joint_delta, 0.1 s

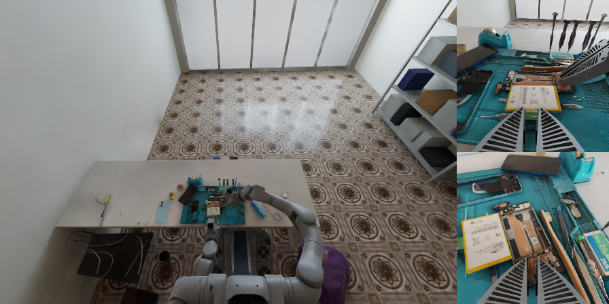R joints -20 -28 -78 -91 51 -53 21, 545 119 29, 17 55 -82, 95 -30 0, 12. L joints 123 4 12 -152 -11 56 25, 433 185 44, 82 6 -57, 8 -100 0, 18. Camera -52 34 1289, 66 3 -75, 1 -100 -3

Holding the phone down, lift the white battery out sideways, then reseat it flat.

R500502499503501497501501 L473495494520497508495494
